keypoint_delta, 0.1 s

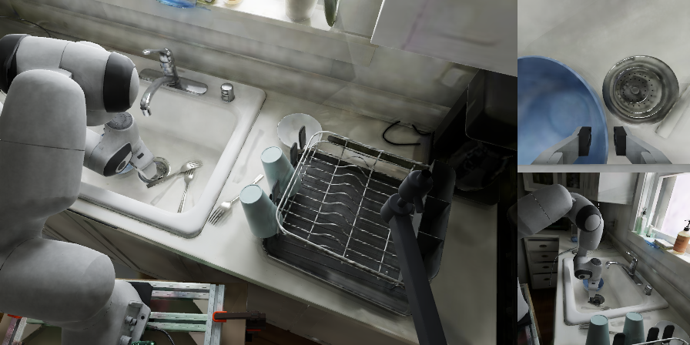R -432 978 623, -21 97 13, 77 25 -59, 25. Camera 848, 0 86 51, 100 0 0

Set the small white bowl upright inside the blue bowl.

R503428496500502497509502492
